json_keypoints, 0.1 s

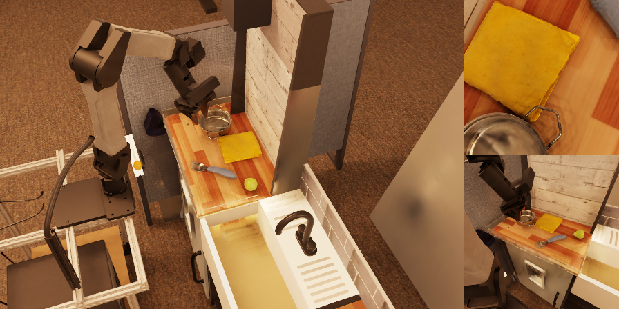R 275 138 60, 36 -37 -85, -89 -42 -19, 33. Camera 43 -843 990, 22 64 -73, 95 -32 0
{"arm": {"points": [231.6, 182.9, 162.5, 298.4, 149.3, 65.0, 251.4, 127.0, 54.9]}}

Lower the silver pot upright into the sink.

{"arm": {"points": [231.5, 183.0, 159.2, 297.8, 149.1, 61.4, 250.7, 126.6, 51.7]}}
